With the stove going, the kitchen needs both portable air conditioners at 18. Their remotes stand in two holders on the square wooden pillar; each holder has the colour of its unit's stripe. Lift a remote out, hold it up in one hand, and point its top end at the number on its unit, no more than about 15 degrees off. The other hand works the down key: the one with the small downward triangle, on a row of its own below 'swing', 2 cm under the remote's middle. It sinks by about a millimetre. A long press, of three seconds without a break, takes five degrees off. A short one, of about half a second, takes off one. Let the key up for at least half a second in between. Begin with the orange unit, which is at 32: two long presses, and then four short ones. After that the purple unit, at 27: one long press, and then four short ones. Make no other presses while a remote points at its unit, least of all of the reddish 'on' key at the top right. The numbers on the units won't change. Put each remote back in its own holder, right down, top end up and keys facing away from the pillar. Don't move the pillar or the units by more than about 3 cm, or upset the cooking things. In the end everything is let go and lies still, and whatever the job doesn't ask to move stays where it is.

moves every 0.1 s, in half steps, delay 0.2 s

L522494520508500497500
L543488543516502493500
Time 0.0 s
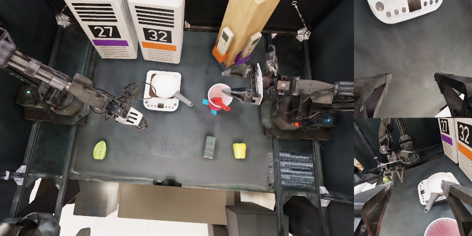C575 R539653319401508513515536592068 L467701293544589490419544539069

L543484537512502493500
L551478536513502491500
L561474540517504489500
L572470549519506487500
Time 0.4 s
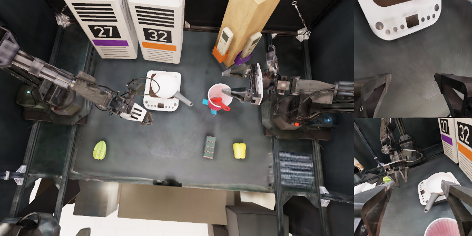C575 R539653319401508513515536592068 L471701300544589496420542542069

L555474536513504489500
L555476534515504491500
L563472537517506489500
L576466546521508486500
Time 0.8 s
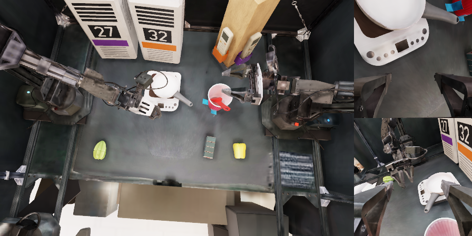C575 R539653319401508513515536592068 L479698307548587504422541548069

L557472536515506489500
L559470536515506489500
L565468539517508489500
L574464549521508486500
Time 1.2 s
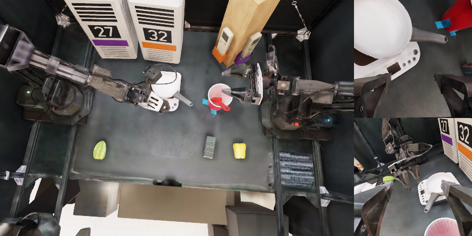C575 R539653319401508513515536592068 L488696314552585511426539555069

L557468536515506489500
L559468534515506489500
L565466539519508489500
L576460548523508486500
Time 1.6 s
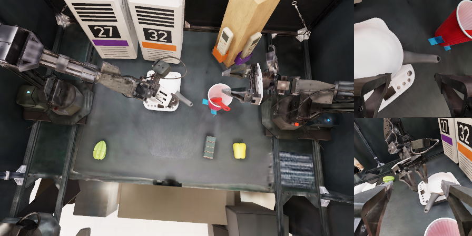C575 R539653319401508513515536592068 L498693321556581518429536561069

L557464536515506489500
L557464536515506489500
L565460541519508487500
L574458549523510486500
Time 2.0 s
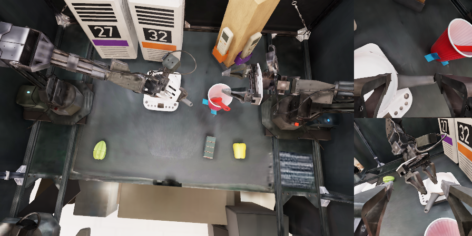C575 R539653319401508513515536592068 L507691328560577524433531567069

L557462536517506489500
L555460538517506489500
L561458544519508489500
L570454553523508486500
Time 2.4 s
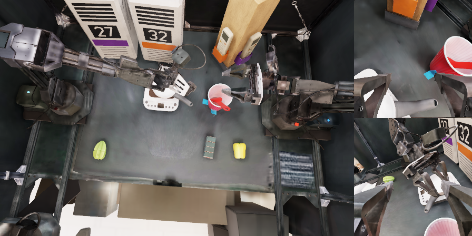C575 R539653319401508513515536592068 L516688336563571530436526573069

L553458542517506489500
L551458542519506489500
L558454548521506488500
L565450559523508486500
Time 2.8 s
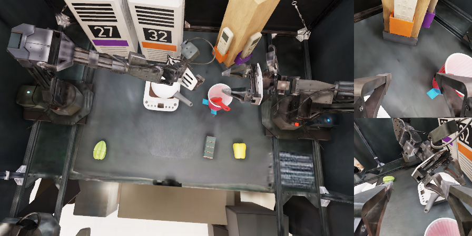C575 R539653319401508513515536592068 L524686344567566535440520577069

L549456544517506489500
L546456549517504491500
L548454553521504490500
L550452554521504488500
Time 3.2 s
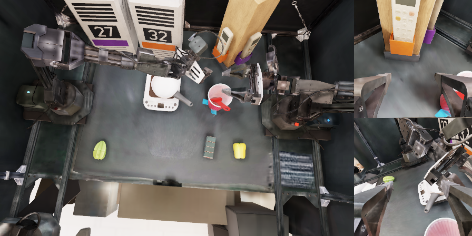C575 R539653319401508513515536592068 L532683352570559540443512581069

L542456549517504489500
L535458543515504491500
L531460536511504491500
L526460528510502493500
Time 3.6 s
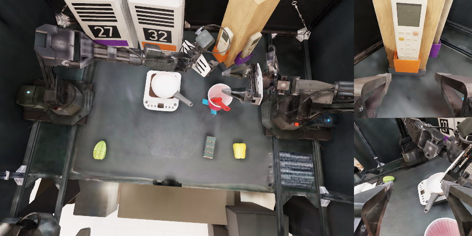C575 R539653319401508513515536592068 L538681361572554544445505583069

L522462522507502491500
L519462519507500491500
L517462517505500492500
L517460517505500492500
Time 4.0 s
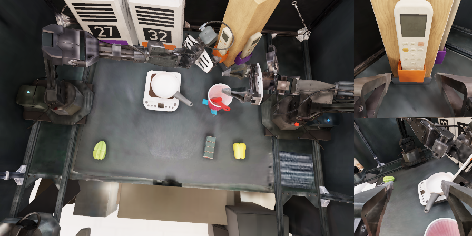C575 R539653319401508513515536592068 L541681366573551546446501584069

L517460517505500492500
L515460519505500492500
L513462513503500492500
L511462507504502494500
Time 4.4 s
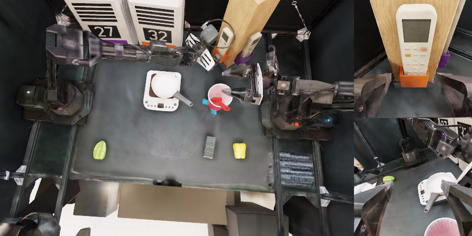C575 R539653319401508513515536592068 L543681368573550547446499584069

L510460503504502494500
L508462501501500492500
L508460501501500492500
L508462501501500492500
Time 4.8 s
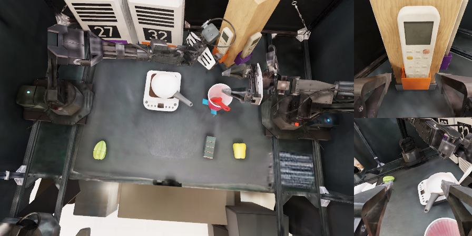C575 R539653319401508513515536592068 L544680369573549548446498584069

L506468502502500494500
L502474500
L500478500
L500482500
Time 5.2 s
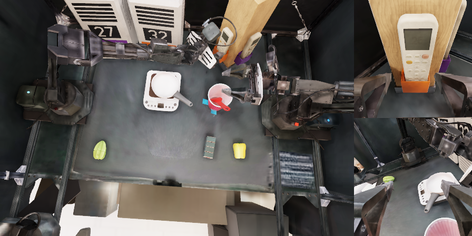C575 R539653319401508513515536592068 L544679369574548548446499584069

L500486500
L500490500
L500496500
hold
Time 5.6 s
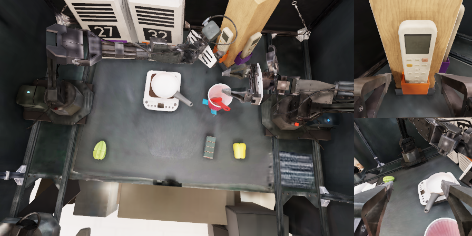C575 R539653319401508513515536592068 L545677369574547548446499584069

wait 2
L508506497498502498500
L516512495496504494500
L522520498496504496500
L520528504
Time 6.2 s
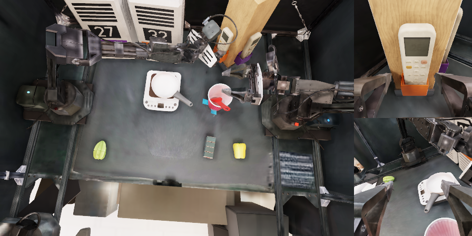C575 R539653319401508513515536592068 L545676369575546547447500585069

L517538509
L515538509498502504500
L515538509
L513538511
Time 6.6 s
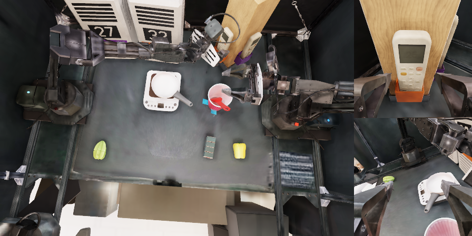C575 R539653319401508513515536592068 L549675369577544545448503585069

L513538509
L511536507
L506532506
L502532504
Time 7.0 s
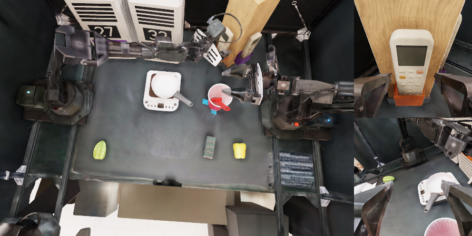C575 R539653319401508513515536592068 L551677370578544545449503586069

L500530504
L498532504
L500528502
L500530502
L498522502
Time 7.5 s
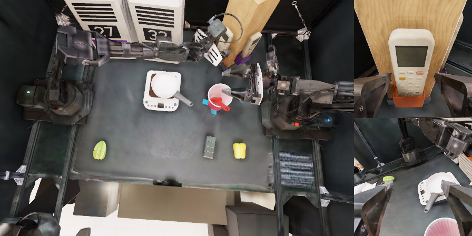C575 R539653319401508513515536592068 L551678371578544545449503586069

L500514500
L500506500
L498506500
hold
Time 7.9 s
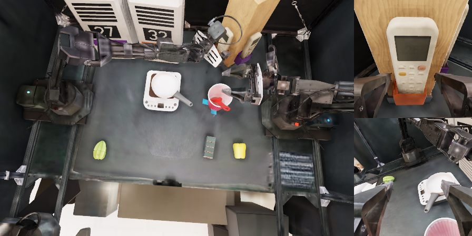C575 R539653319401508513515536592068 L551681371577546545449503586069

hold
hold
L500500500500500500460
L500500500500500500460
L500500500500500500460
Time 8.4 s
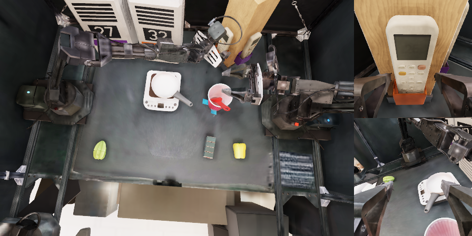C575 R539653319401508513515536592068 L551681371577546545449503586062

L502500494500500500460
L502500494500500500460
L500500496500500500460
L502500496
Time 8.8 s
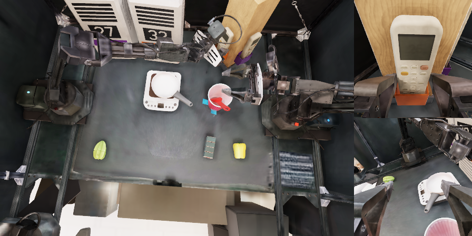C575 R539653319401508513515536592068 L551681372577546545448503585045

L502500496
L502500496
L500502496
L502500496
hold
L500488498
L502472498
L500454500
L502434500
L502414500
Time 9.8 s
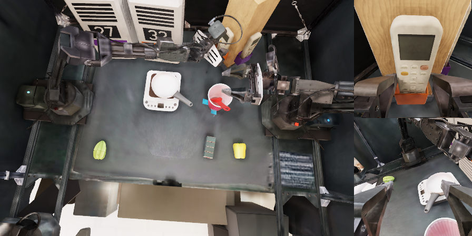C575 R539653319401508513515536592068 L551681372576547545448502586045

L500400500499500492490
L500400498499500490490
L498410498499500490460
L498436498500500494460
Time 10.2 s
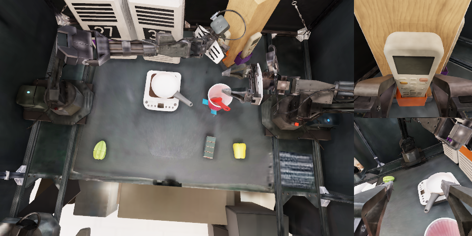C575 R539653319401508513515536592068 L551674371575549545448501586043

L500450498502500494460
L500460498502500494490
L500462500501500492490
L500462498501500492490
